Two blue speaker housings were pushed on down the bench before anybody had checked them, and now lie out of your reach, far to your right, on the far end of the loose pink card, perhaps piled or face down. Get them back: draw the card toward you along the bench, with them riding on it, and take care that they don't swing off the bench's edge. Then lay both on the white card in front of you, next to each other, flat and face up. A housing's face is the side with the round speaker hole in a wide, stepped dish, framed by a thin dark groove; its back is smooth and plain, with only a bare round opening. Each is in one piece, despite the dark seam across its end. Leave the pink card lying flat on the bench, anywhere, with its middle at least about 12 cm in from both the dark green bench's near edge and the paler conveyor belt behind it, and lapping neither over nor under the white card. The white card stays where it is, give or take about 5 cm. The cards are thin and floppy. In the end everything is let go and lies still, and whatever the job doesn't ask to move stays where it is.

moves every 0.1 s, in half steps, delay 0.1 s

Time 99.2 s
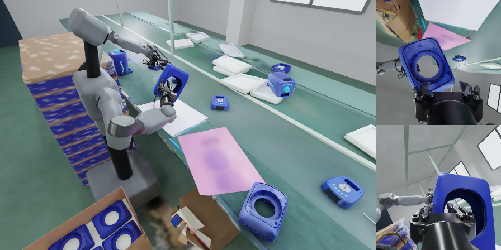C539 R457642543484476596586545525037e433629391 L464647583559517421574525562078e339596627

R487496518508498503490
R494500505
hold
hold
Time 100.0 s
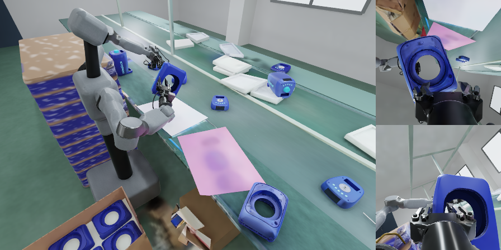C539 R455642545484473595585545527037e438632393 L465649581555514417576532556078e345600628

L529578466461520524500
L532574464464518524500
L532548454474512516500e568576501
L531530449486506510500e539554500
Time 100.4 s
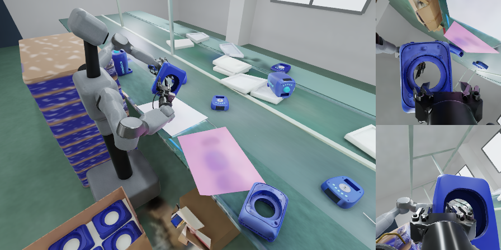C539 R455642545484472595585545527037e438632393 L471664572541498409575558532078e365614628

L529504445493504503491
L528498439497502500491
L523494446498500499489
L516496450500500500494
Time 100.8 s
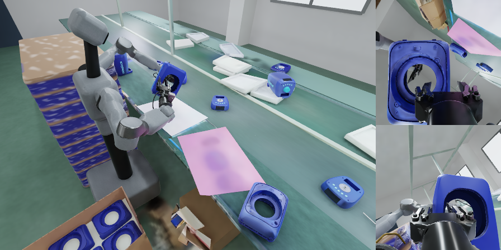C539 R455642545484472595585545527037e438632393 L476664562540496408575559530069e371619627

L510498465
L504496476e500512503
L504498491499500502460e495514507
L500498497497500500460
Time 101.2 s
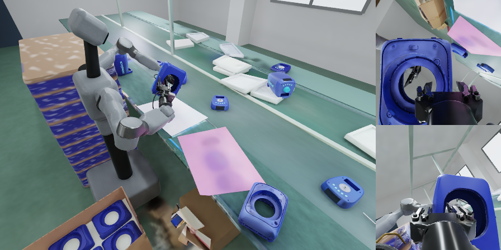C539 R455642545484472595585545527037e438632393 L478664556540496408575559530059e372619626

L500500500500500500460
L500500500500500500466
L500500500500500500466
L500500500500500500466
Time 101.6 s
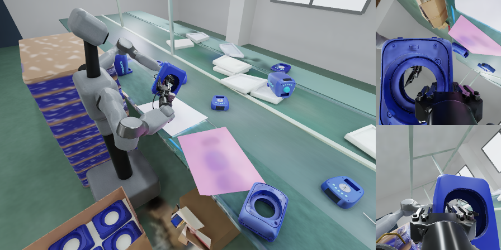C539 R455641545484472595585545528037e438632393 L478664556539496408575559529035e372620627

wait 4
R500500500500500500526
R500500500500500500526
R499500502500500500523
R497500500500500500507 L500496500
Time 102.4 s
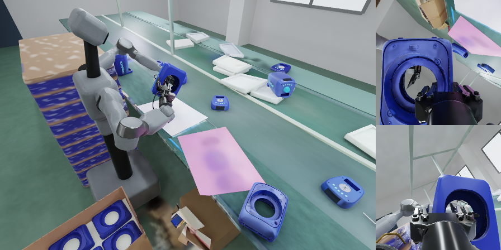C539 R455641545484472595585545527058e438632393 L478665556539496408575559530034e372620627

L500496500
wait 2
R503506485
R506510467
R519524438494502501500
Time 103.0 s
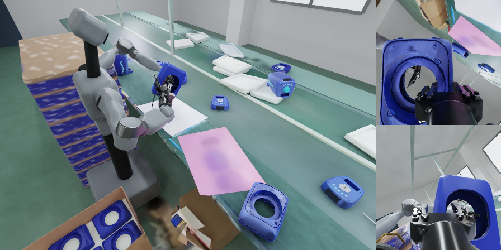C539 R455641542483472594585544528061e434629392 L478664556539496408575559529034e372620627

R532532415490504500500
R552540402480508498500 L494506508503496507490
R564544398471508497500 L490514515508494513490e466488513
R576544395463510494500e436422497 L474528526514486525490e442464516
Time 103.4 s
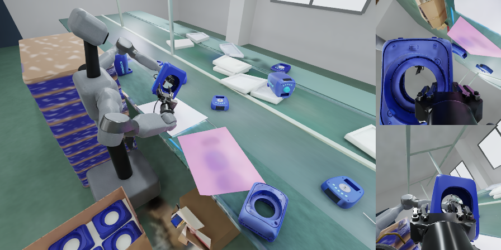C539 R463649523485485598586546520061e423619389 L478666557542501409571562533034e368617628

R581542398460512491500e448422508 L464534534519480535490
R581544398459512493500 L451540539523478543490
R581542398459512493500 L447544544527476546490
R582540396459512493500 L446546545526476547490
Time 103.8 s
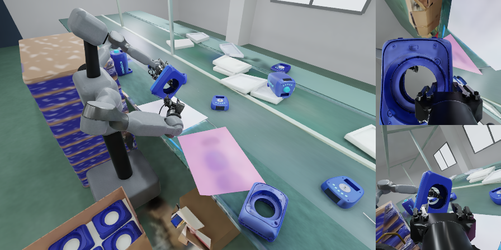C539 R478658503493514599589545500061e413606389 L470675567552530420543572555034e355606628

R581536395459512493500 L447546544526476547490
R581538395460512491505e500456522 L447548544527476546490
R582536394460512491505e510456524 L446548545528476547490e486412446
R579540394459512493500 L448548547527474548490e509406431
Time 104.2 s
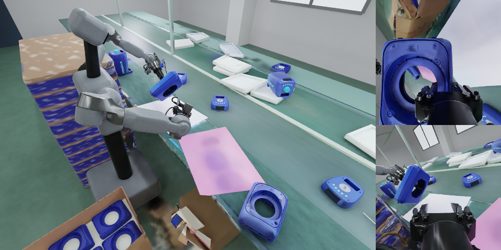C539 R493666482501543590591538481065e412599393 L460685577550561438505569572034e348591622

R581538395459512493500 L448550549530474548490
R581536395459510493500 L447552551530476548490
R581536395459510493500 L446552550527476548490
R579536397459512493500 L448552554529476549490e577444400
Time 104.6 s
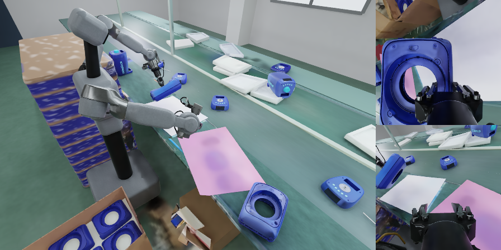C539 R509674460510568573590524465066e417594397 L450696586533586461469549582034e355576606

R578538396459512493500 L450552558530476548490e586460402
R578536396460510494500 L452550562531476546490
R578538396460510494500 L450550560530474548490
R577538397459512493500 L460554547525478542490e534552548
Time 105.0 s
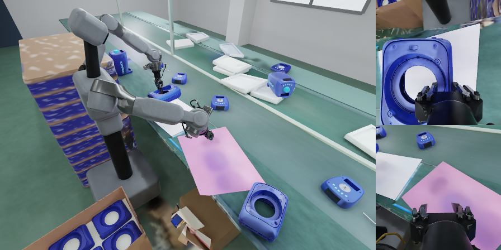C539 R525683439518586549588508453066e424592401 L439706598506599485443516580034e369572594

R577538397459512493500 L468560531516482536490e551552531
R576538399460510494505 L484564516510492521490
R575538396460510494505 L492562514506496509490
R575538396460510494500 L492548511504498505490e506542543
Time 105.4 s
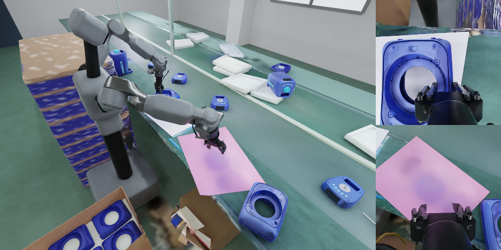C539 R538690420525594523585491448068e433592406 L436716601491599492435500576034e375580599

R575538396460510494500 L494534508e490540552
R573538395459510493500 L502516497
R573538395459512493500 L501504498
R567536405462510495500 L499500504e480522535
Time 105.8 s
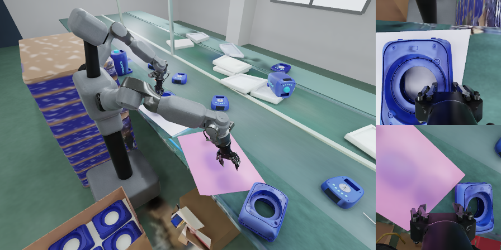C539 R556698396531594489579468448070e447598413 L435722602489599493434499575034e375586606

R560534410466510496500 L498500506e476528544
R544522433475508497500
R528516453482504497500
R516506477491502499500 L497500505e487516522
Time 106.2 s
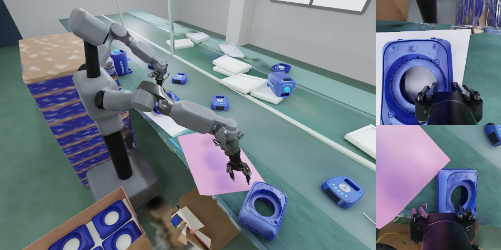C539 R565703383532590470576457451070e456604419 L435722602489599493434499575034e373589610

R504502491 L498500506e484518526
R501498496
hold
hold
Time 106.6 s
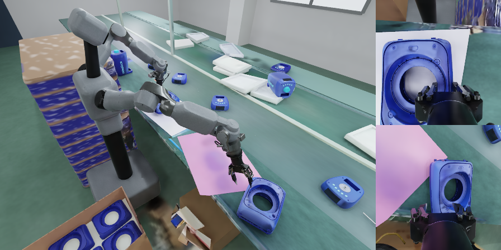C539 R566703382532590469576456451070e458605420 L435722602489599493434498575034e372590612

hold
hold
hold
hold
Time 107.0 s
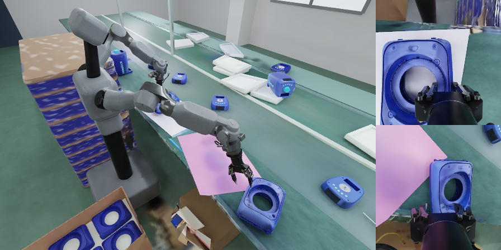C539 R566703382532590469576456451070e458605420 L435722602489599493434498575034e372590612

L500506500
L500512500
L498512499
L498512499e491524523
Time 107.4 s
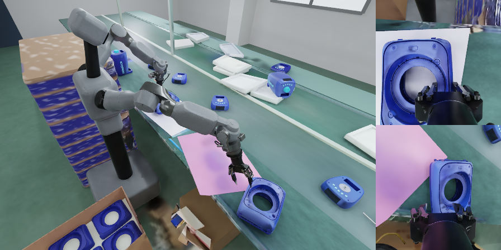C539 R566703382532590469576456451070e458605420 L435723602489599493434498575034e372592613

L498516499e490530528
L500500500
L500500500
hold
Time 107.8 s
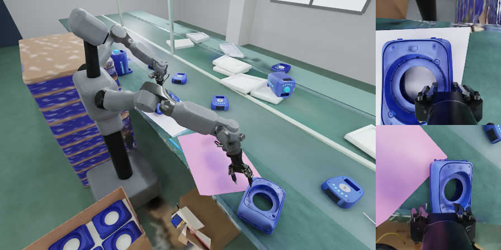C539 R566703382532590469576456451070e458605420 L435724603490599493434498575034e371594616

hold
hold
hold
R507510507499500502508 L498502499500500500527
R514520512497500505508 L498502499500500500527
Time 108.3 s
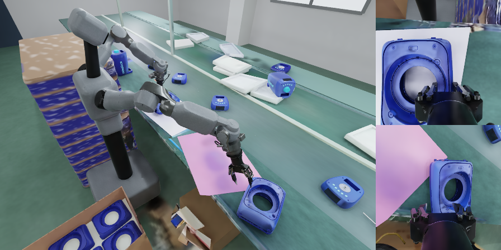C539 R566704382531590469576456451071e459606421 L435724603490599493434498575035e371595616

R521538515493500507500 L498502499500500500523
R529550511491500509500 L497502500500500500507e491512513
R526560498494500505500 L499484502e485506511
R525556481 L503468500
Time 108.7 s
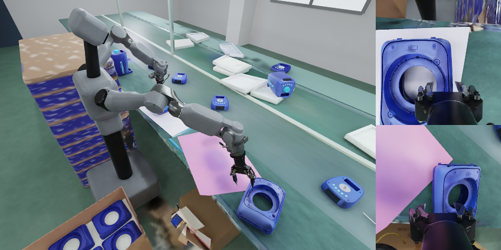C539 R571714385527590465578459453077e467615429 L435723603489599493434498575059e369594616

R517552475497502500491 L510432502
R514548473497502500491 L513406506
R513538478497500500491 L521392512
R513532482498500499495 L518394513e467474494
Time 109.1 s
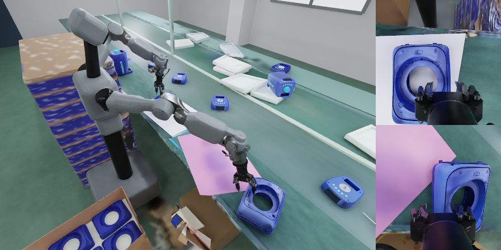C539 R574724381526590464578459453069e472626433 L436707603489599492434498575059e366590615

R509522487 L515420510e473492508
R506514492 L514446505
R504506498500500500460 L506474502
R503502500500500500460 L504488505
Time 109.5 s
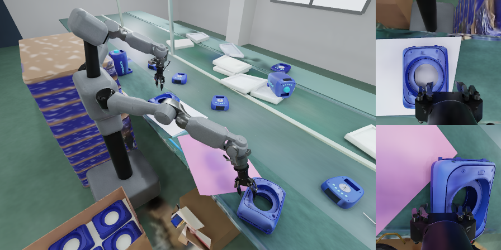C539 R575727379527589464578458453058e473633434 L438696604490599493434498575059e362587614

R499504502502500501460 L500496503
R499506502500498503460
R497506500500498500460
R497506500500500500460e500494497
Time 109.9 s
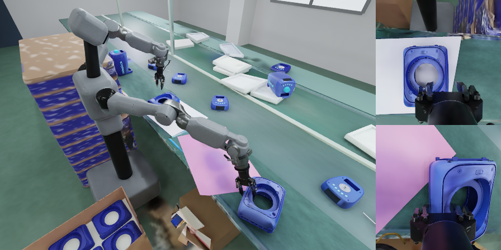C539 R575726379526590464578459453053e473634434 L438696605490599493434498575059e362586614

R500500500500500500460 L500500500
R500500500500500500460
R501498498500500500460
R501498498500500500467
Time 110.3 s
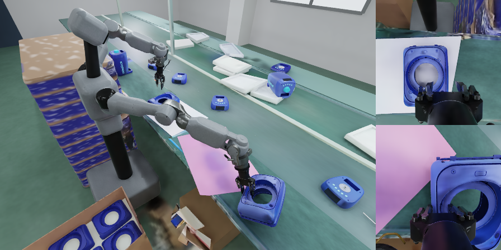C539 R575726379526590464578459453034e473634435 L438695605490599493434498575059e362586614

R501498498498500499467
R503498500498500499467
hold
hold
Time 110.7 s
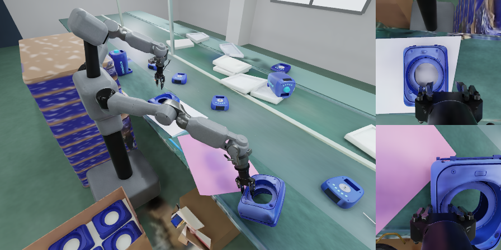C539 R575726379526590464578459453034e473634435 L438695605490599493434498575059e362586614

hold
hold
R500490500
R499482502
R487460508
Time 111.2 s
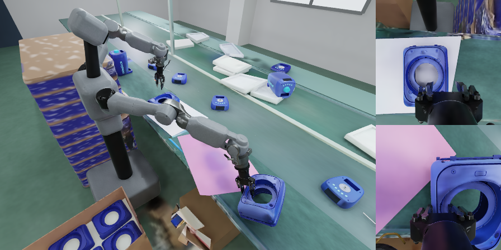C539 R576725379526590464578459454034e472629433 L438695605490599493434498575059e362586614

R472446512
R453436536503496500490
R438438554503492502490
R433456582501476506490
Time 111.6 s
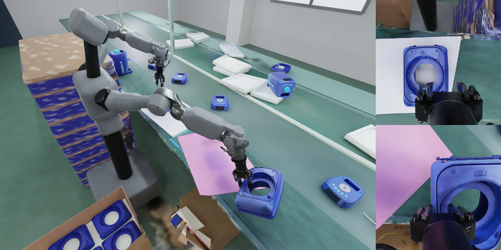C539 R568711384527589463579457455034e465611428 L438695605490599493434498575059e362586614

R433474599497462508490
R435492621496448509490
R439502626493440510490
R438510627492438511490
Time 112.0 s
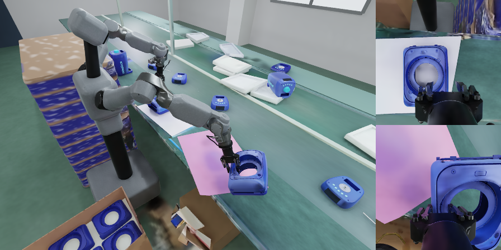C539 R556707405535589470591460488034e453594424 L438695605490599493434498575059e362586614

R437510625492438511490
R438508623490440510490
R438506623490440510490
R438506623490438510490e480468515
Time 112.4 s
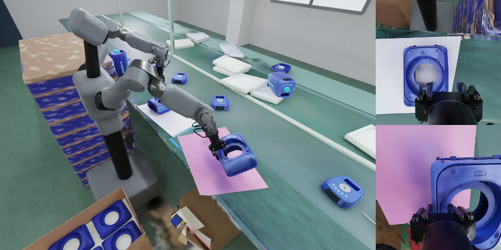C539 R545709430540590480589468531034e448583428 L438695605490599493434498575059e362586614

R440506621490438510490e482476512
R442506628492438511490
R445502627491438509490
R443504624491438509490
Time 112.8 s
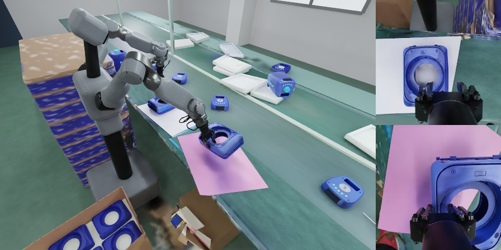C539 R534709454540591491568477570034e445578434 L438695605490599493434498575059e362586614

R440506621490440510490
R441506622490440510490
R443504624490438510490e510498524
R442504621490438510490e514502522
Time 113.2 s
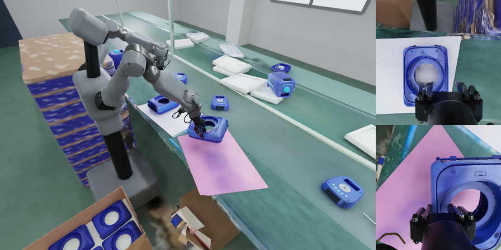C539 R524710476536593500536486592034e445574441 L438695605490599493434498575059e362587614

R443504624491440509490
R444506622491440509490
R443504624490438510490
R445504620490438510490e528510547
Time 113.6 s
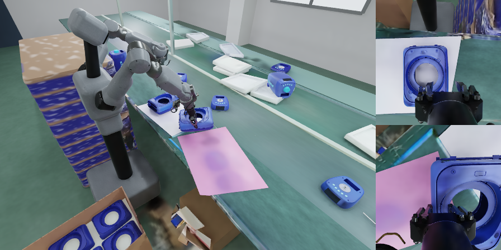C539 R510711503525596508487495599034e449574450 L438695605490599493434498575059e362587614

R450502621491438509490e530516548
R449504618491442509490
R449506618493444507490
R456518601495454507490
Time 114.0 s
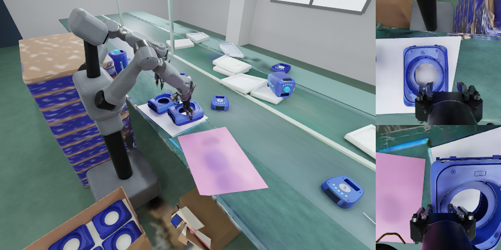C539 R501712524516598510451499587034e454576461 L438695605490599493434498575059e362587614

R463532581495466507490
R473544552496482502490
R476550537500492500490
R485540519
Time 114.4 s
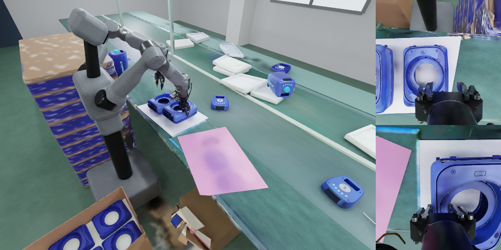C539 R493721540511599511434500575034e458581473 L438695605490599493434498575059e362587614

R488530511
R495512507
R498502503
hold
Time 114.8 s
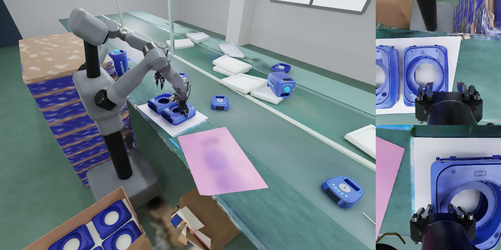C539 R492725541511599510433499574034e460583476 L438695605490599493434498575059e362587614

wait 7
R500504500
R500508500
R500512500
R498514499
R500512500
